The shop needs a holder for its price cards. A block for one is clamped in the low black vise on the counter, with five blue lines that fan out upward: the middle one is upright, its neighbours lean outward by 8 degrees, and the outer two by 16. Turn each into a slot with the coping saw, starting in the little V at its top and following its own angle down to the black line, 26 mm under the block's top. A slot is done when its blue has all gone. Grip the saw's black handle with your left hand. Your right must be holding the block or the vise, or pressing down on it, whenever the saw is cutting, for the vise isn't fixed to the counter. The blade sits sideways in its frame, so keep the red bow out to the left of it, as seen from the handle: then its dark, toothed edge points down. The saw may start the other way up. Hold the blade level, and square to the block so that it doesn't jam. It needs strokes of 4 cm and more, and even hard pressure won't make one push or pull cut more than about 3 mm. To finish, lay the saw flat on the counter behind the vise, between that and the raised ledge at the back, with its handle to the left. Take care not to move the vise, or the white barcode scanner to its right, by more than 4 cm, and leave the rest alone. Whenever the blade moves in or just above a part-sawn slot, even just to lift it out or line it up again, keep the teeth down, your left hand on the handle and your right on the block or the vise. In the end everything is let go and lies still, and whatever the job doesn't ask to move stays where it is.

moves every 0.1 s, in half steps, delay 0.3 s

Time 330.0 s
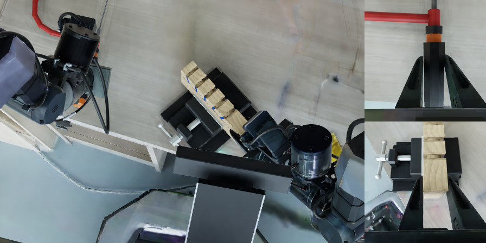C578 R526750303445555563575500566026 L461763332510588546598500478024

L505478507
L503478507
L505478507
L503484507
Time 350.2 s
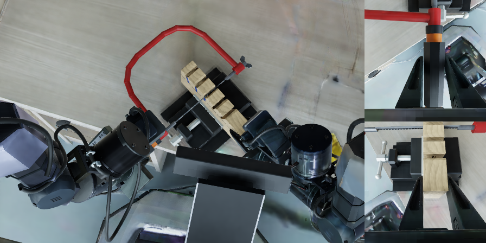C578 R526750303445555563575500566026 L487751292537587534566501425024

L512506510
L473506477
L446508453
L441506450
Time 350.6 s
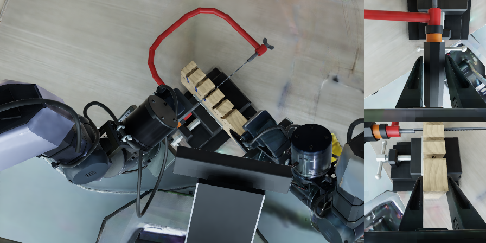C578 R526750303445555563575500566026 L497751301537586534566501425024

L441506450
L443506450
L483506485
L522506520
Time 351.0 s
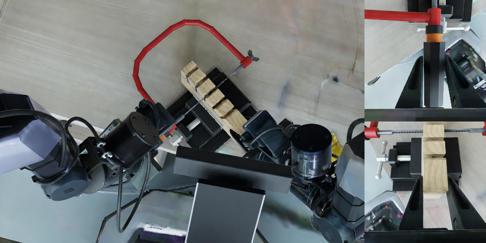C578 R526750303445555563575500566026 L488752293537587534566501425024

L549504543
L552506545
L549506543
L550506545
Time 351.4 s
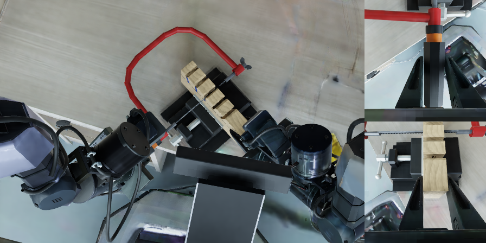C578 R526750303445555563575500566026 L487752292537587534566501425024

L512506512
L471506477
L446508451
L441506448
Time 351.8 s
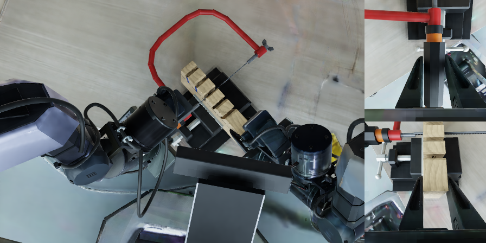C578 R526750303445555563575500566026 L496753300537587534566501425024

L441506450
L443506450
L466504470
L486500489
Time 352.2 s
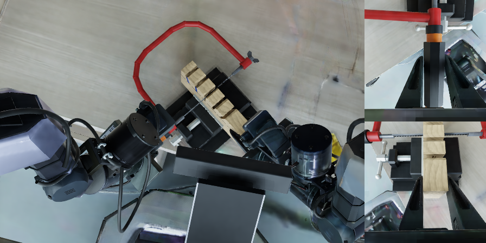C578 R526750303445555563575500566026 L487754292537587534566501425024

L502480502
L505462503
L505448503
L507442505
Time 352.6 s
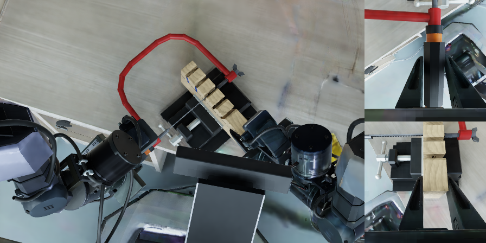C578 R526750303445555563575500566026 L483754289536587533566501425024

L500458510497500493490
L495474515492500489490
L487488519492498491490
L491492514497498494490
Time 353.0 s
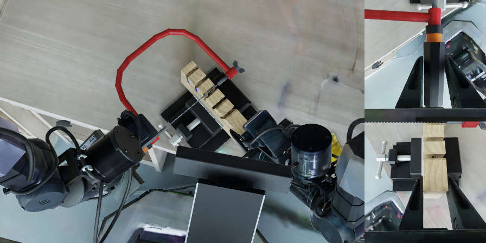C578 R526750303445555563575500566026 L483746289536588532565501424024

L492496512497498494490
L492498510495500495490
L488500512493498495490
L488500512493498495490
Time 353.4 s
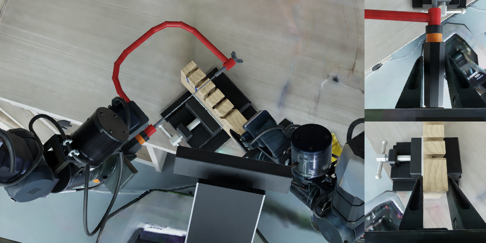C578 R526750303445555563575500566026 L481743291541587527565493424024

L490498512495498497490
L495498507
hold
hold
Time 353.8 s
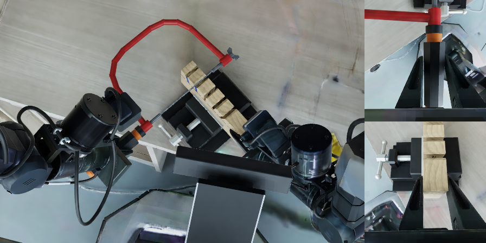C578 R526750303445555563575500566026 L479743293543587524565488425024

hold
L504510499
L506524497498502498490
L503532493
L497532493
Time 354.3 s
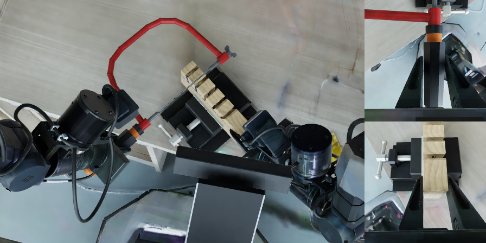C578 R526750303445555563575500566026 L479743294544587524565487425024

L516520511
L536510530
L546506540
L546506540
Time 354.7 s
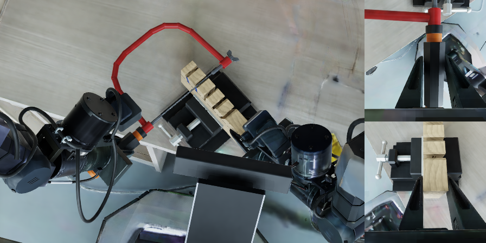C578 R526750303445555563575500566026 L480748294545587523565486425024

L547506542
L549506541
L509506506
L470506473
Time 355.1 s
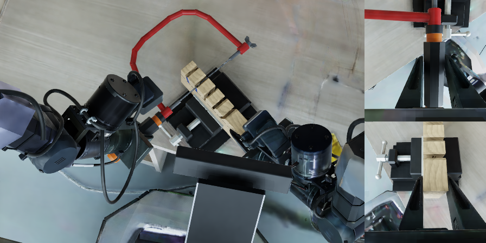C578 R526750303445555563575500566026 L489749301545587523565486425024

L445508449
L445508449
L445508448
L445506449
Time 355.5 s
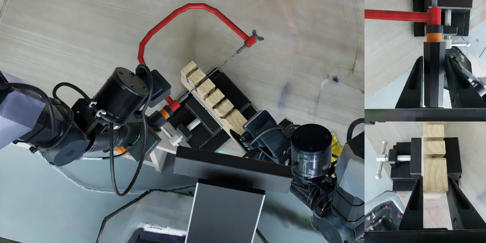C578 R526750303445555563575500566026 L488749301545586523565486425024

L484506483
L524506518
L549506541
L551508543
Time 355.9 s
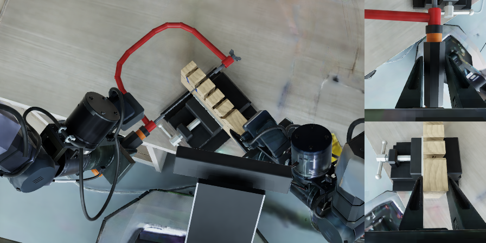C578 R526750303445555563575500566026 L481750294545586523565486425024

L551508541
L551506543
L512506510
L471506475
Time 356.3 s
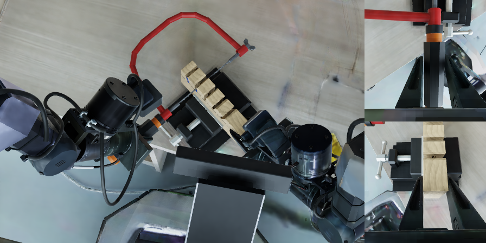C578 R526750303445555563575500566026 L489751300545587523565486425024

L446508451
L443508448
L445508448
L445506449
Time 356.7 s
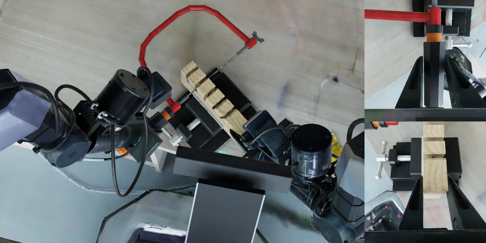C578 R526750303445555563575500566026 L490751301545586523565486425024

L484506483
L522506518
L549506541
L551506543
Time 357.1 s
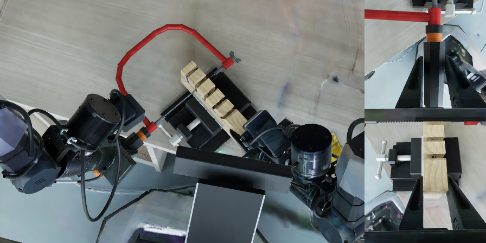C578 R526750303445555563575500566026 L481752294545586523565486425024

L551508541
L551506543
L512506510
L473506475
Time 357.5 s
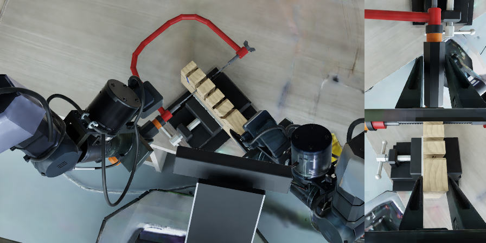C578 R526750303445555563575500566026 L489753300545587523565486425024

L446508451
L443508448
L443508448
L445506449
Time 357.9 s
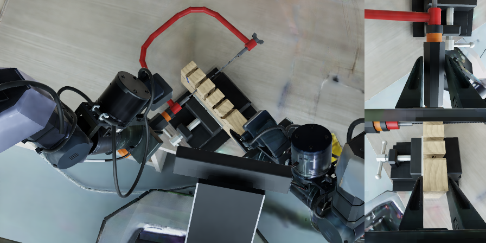C578 R526750303445555563575500566026 L490753301545586523565486425024

L465504468
L487502486
L500480502
L501462506
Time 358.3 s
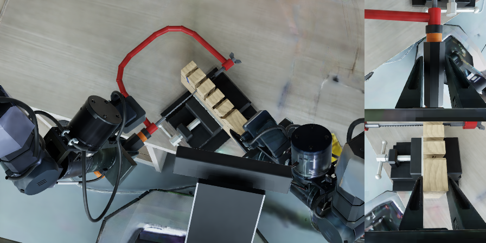C578 R526750303445555563575500566026 L480754292545586523565486425024

L500448508
L500444510
L494460513499498494490
L491476518494498491490
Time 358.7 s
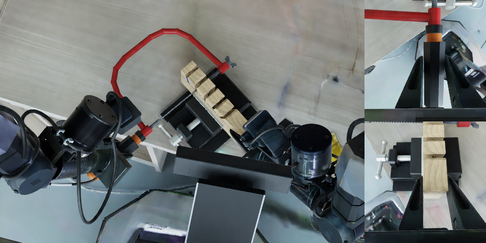C578 R526750303445555563575500566026 L479750293544587521564486425024

L485492517493498493490
L489494514495498497490
L492496512495498497490
L492498512495500495490
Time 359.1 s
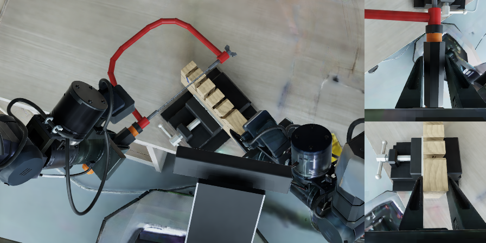C578 R526750303445555563575500566026 L478743295547586519564481425024

L490500512493500493490
L488500512493498493490
L490502512495498497490
L495502507
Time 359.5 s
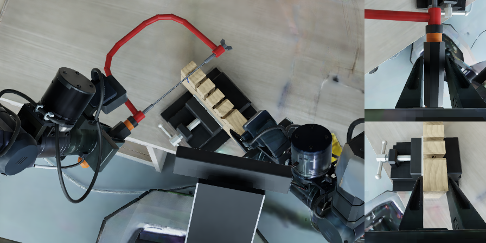C578 R526750303445555563575500566026 L476743297551585515563475426024

hold
hold
hold
L503516495
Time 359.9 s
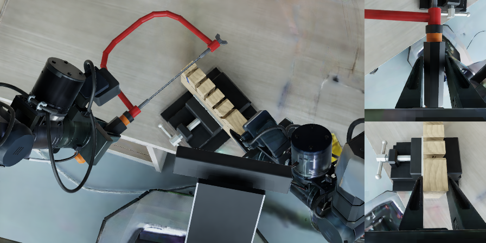C578 R526750303445555563575500566026 L475743299552584514563473427024

L505528493
L504534489
L502532487
L520518508
L536510528
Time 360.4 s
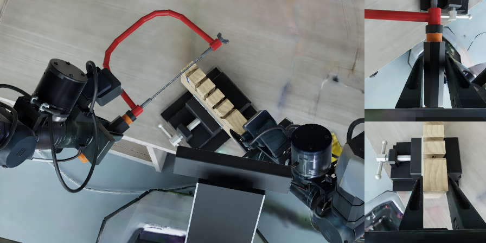C578 R526750303445555563575500566026 L476745299553584515563473427024

L546506538
L548506538
L550504539
L550504539
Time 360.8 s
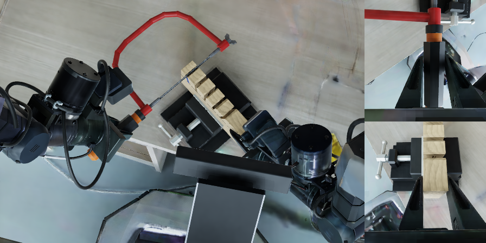C578 R526750303445555563575500566026 L480749301552584514563473427024

L511506506
L472506471
L447506449
L445506446
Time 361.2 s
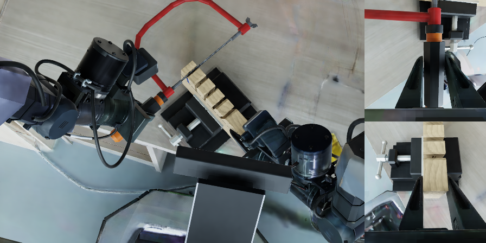C578 R526750303445555563575500566026 L489749309553584514563473427024

L445506448
L445506449
L485506485
L524506518
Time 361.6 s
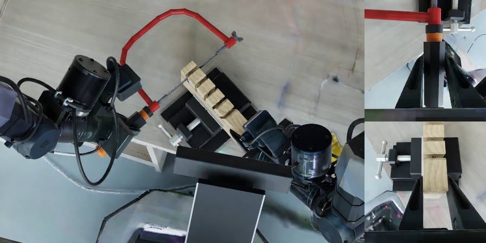C578 R526750303445555563575500566026 L481750301553584514563473427024

L549506541
L551506541
L551506541
L553504543
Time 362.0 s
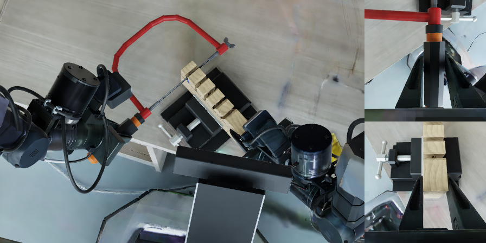C578 R526750303445555563575500566026 L482750302553584514563473427024

L514506508
L474506472
L447508447
L445506448
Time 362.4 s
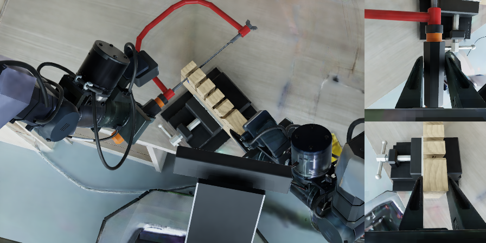C578 R526750303445555563575500566026 L490751309553583515563473427024

L443508446
L445506449
L484506483
L524506518
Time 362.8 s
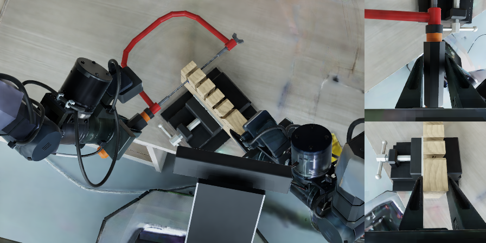C578 R526750303445555563575500566026 L482752301553584514563473427024

L548506539
L551506541
L551506541
L553506543
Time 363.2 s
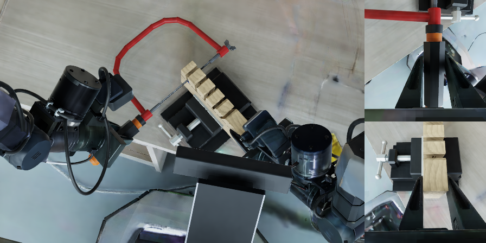C578 R526750303445555563575500566026 L482752301553584514563473427024

L514506508
L472506473
L445508449
L443508446
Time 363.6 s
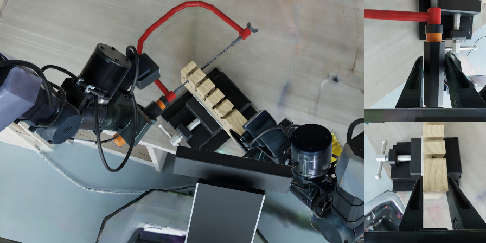C578 R526750303445555563575500566026 L490753308553584514563473427024

L445508448
L445506448
L465502468
L485500487
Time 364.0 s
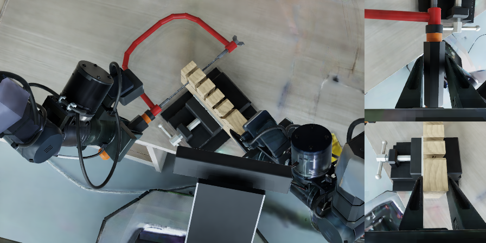C578 R526750303445555563575500566026 L481754299553584514563473427024

L497480505
L496462511
L495448515
L495444517
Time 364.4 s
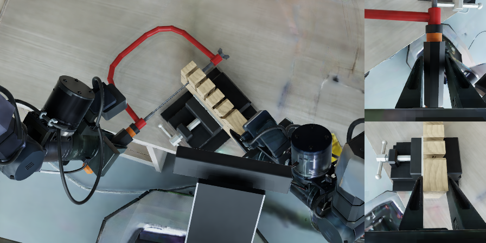C578 R526750303445555563575500566026 L477753296552584514563473427024

L495450515
L494456513
L498474509
L501488506
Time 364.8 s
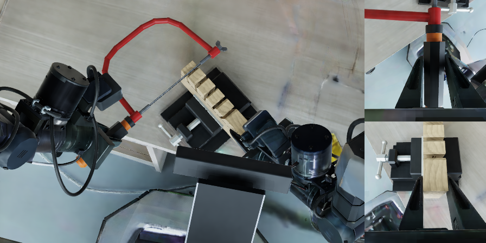C578 R526750303445555563575500566026 L475745297551585513563473427024

hold
hold
hold
L506498511500506502490
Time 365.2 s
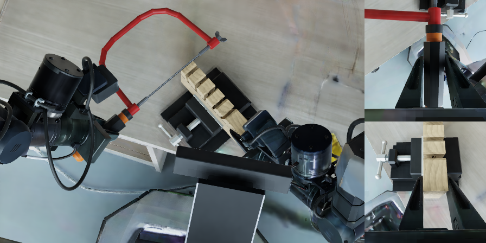C578 R526750303445555563575500566026 L475741299552584513563473427024

L515496524503510504490
L528494550507518505490
L535494563507524507490
L529496555505518505490
L529496555507520505490
L530494559507526505490
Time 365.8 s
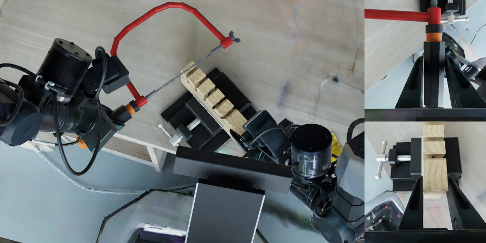C578 R526750303445555563575500566026 L479740306550586510554478419024

L529494557507522503490
R500500500500500500524 L526496560507522505490
R500498500500500500524 L527496564507530505490
R502498500500500500520 L523496555505520503490
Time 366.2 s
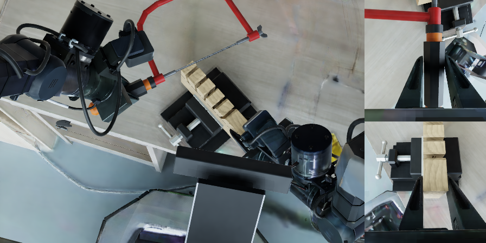C578 R526750303445555563575500566026 L484739317549587506540483410024

R504498497500500500511 L519500555505522503490
R503498495500500500507 L518500560507532503490
R508490488500500500509 L520500571510536500490
R515484481500500500506 L515504566509536502490
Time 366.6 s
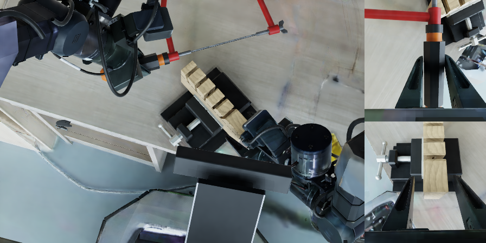C578 R526750304444554563575500566051 L488738326546589500522488403024

R527462470500502500514 L509506557506534501490
R536444465500502500511 L506506554508534498490
R526454475502500500506 L501504535504520499490
R524448477502502502508 L499510525504518499490
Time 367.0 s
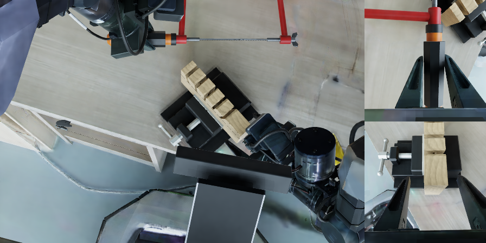C578 R528748301445555563575500566064 L491739338545589493495495400024

R527444470500502500508 L497516525506526497490
R522450477502500502505 L498516519502518498490
R514458489 L496540513500508500490
R514474487 L497562507500510500490
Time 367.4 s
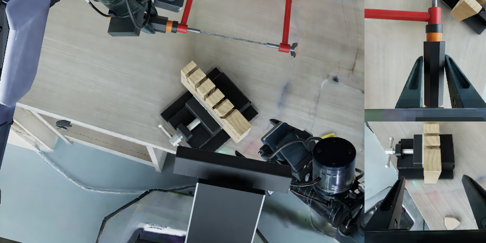C578 R533740295445556562575500566076 L491740344544589489476500403024

R512482488 L496554503500508500490
R507486495 L495562497
R503494495 L497562496
R503498495 L499562496
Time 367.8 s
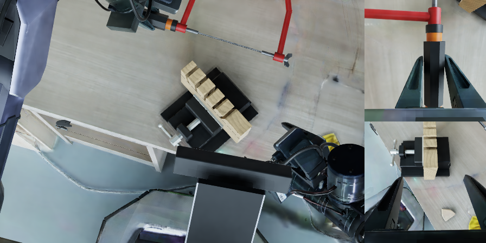C578 R535735294444554563575500566077 L491747347544589487470501405024

R501498496 L497552494
L497542494
L499532496
L500528498
